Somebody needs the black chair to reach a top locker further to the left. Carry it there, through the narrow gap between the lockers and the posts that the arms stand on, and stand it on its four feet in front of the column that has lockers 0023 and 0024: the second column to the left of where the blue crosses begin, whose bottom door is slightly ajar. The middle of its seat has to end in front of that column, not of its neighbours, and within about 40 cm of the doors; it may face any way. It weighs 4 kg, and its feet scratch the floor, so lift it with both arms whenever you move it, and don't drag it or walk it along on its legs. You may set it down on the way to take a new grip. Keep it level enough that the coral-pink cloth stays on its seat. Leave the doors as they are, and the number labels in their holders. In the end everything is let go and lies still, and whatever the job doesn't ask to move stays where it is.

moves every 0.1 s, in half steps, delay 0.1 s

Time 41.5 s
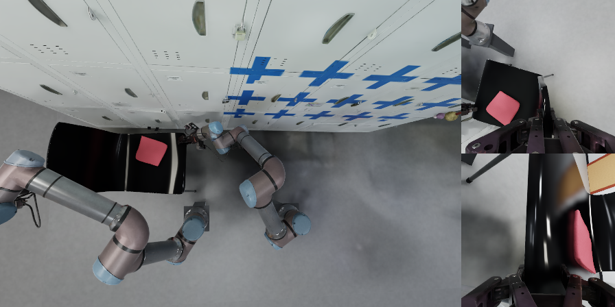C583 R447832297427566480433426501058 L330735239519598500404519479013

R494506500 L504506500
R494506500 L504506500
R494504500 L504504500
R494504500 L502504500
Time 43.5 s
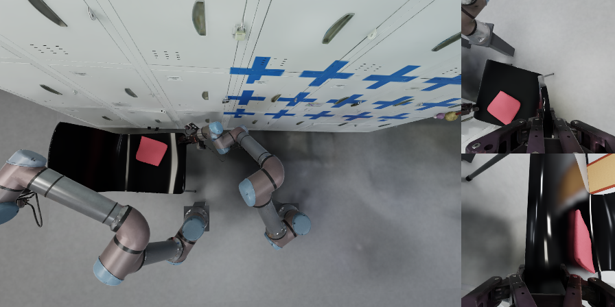C583 R447833297426565481434425500057 L330735240519598500404519479013

hold
hold
R500502500500500498531 L500500498502500502540
R500502500500500498531 L500500498502500502540
R500502500500500498531 L500500500502500502540
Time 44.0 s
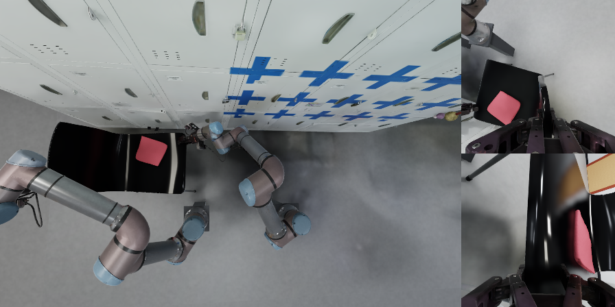C583 R447833297426565481434425500057 L330735240519598500404519479013

R500502500500502498531 L500500500500500500540
R502502500500502498521 L502504500500500498529
R502502500500502498505 L500508500498500498513
L500508500
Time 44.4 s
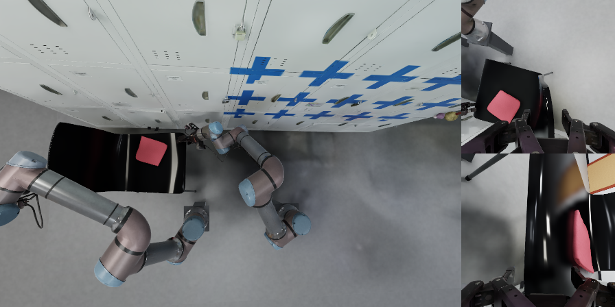C583 R446833297427565481433425500088 L330734240518598501404518479053

L500508502
L500506502
hold
hold
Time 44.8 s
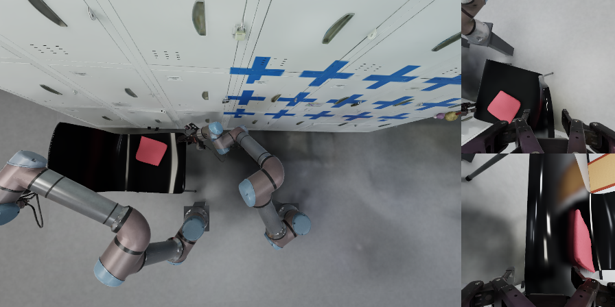C583 R447833297427566481433426501088 L330735240519598500404518479053

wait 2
R504496502 L498492496
R508492503500498502500 L496486494
R518484505 L494474494500498500526
R527478508 L492464495500498500526
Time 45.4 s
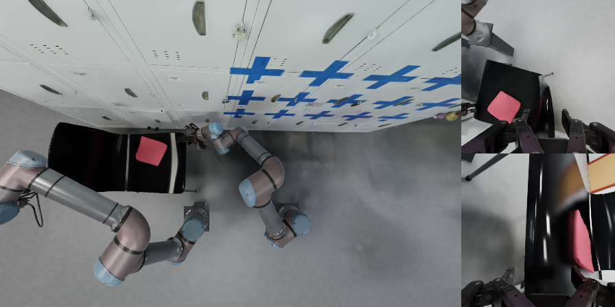C583 R447833297427565481433425500088 L330734240519598500404518479053

R531474510 L490456497500498500526
R535472509 L490452499500500500526
R533474509 L490456499502500500512
R528470504 L496456496502500500509
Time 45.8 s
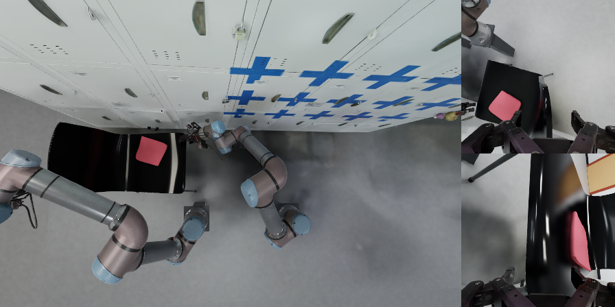C583 R451829298427565481434425500088 L329730239519598500404518478079

R524466498 L499456492502500500509
R519462492 L503454490502500500509
R515466491 L503460490500500500509
R511464487 L511462487
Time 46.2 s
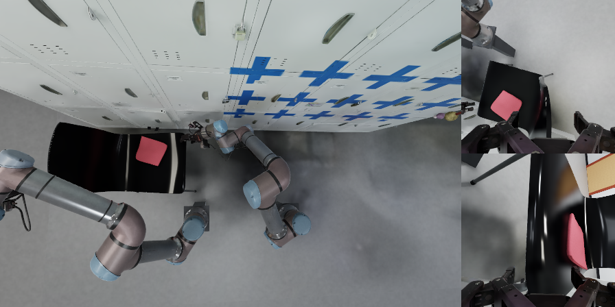C583 R453825298426565481434425500088 L329724238519598500404519479088

R507464485 L515464485
R505462482 L521466480
R502460480 L524464476
R502458478 L526462474
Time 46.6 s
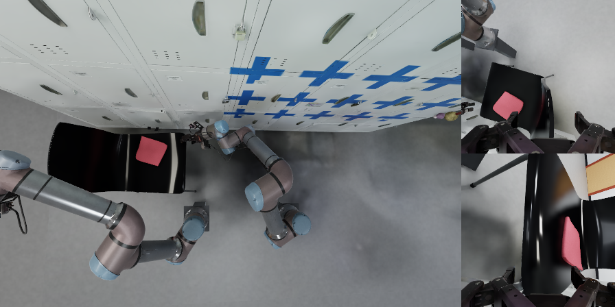C583 R454821296426565481434425500088 L331721237519598500404519479088

R501466482 L522466478
R501478488 L517474485
R501488492 L511482489
R502494496 L506488494
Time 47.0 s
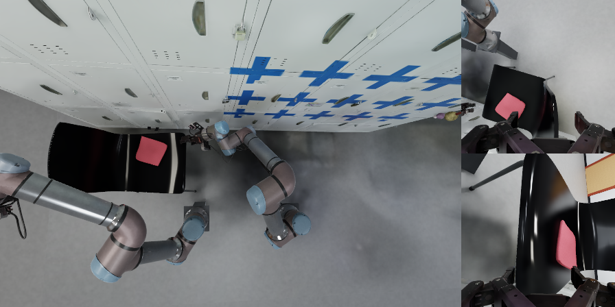C583 R454817294426565481434425500088 L333718235519598500404519479088

L504490496
L502492496
L502494498
L502494498
L502494498
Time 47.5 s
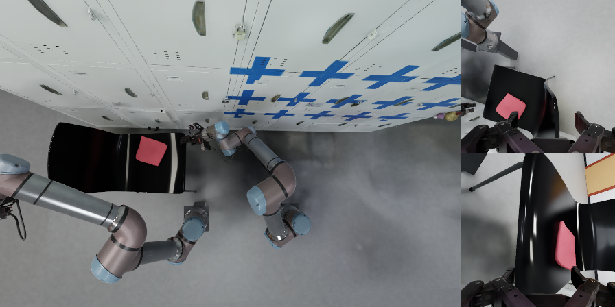C583 R454816294427565481434425500088 L334717234519598500404519479088

hold
hold
hold
hold
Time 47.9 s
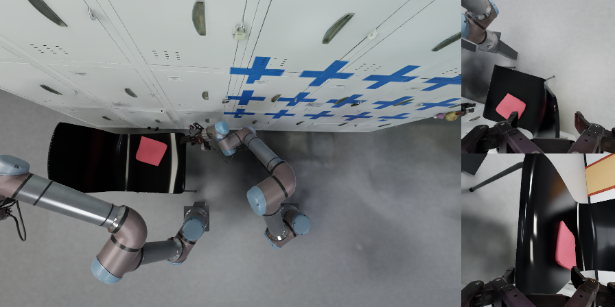C583 R454817294427565481434425500088 L334717234519598500404518479088

hold
hold
hold
hold
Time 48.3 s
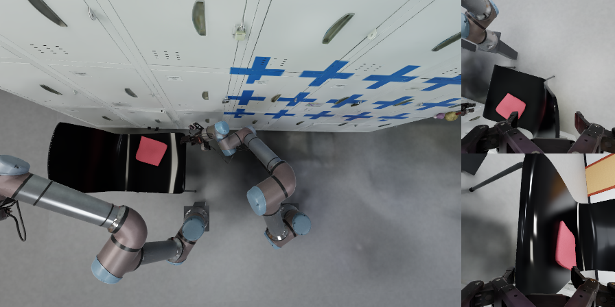C583 R454817294427565481434425500088 L334717234519598500404518479088

hold
hold
hold
hold
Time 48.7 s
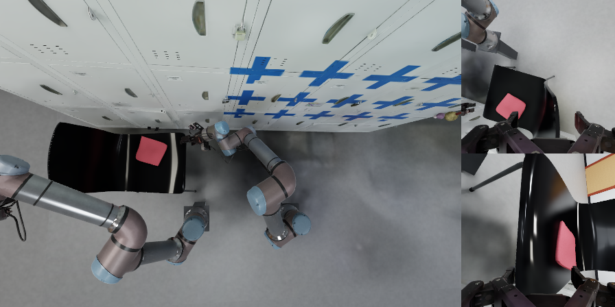C583 R454817294427565481434425500088 L334717234519598500404518479088

hold
hold
hold
